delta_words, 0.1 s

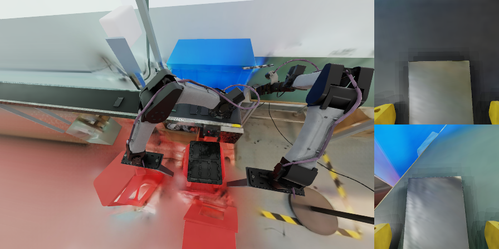R 476 546 599, -33 63 70, 91 1 42, 72. L 160 528 400, 21 83 52, 92 2 -39, 71. Camera 546, -7 86 51, 100 8 0

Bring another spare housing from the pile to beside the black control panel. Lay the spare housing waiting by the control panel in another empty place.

R down 2 near 1 tipaway 0 open 1 L left 1 down 4 near 1 tipaway 0 open 1
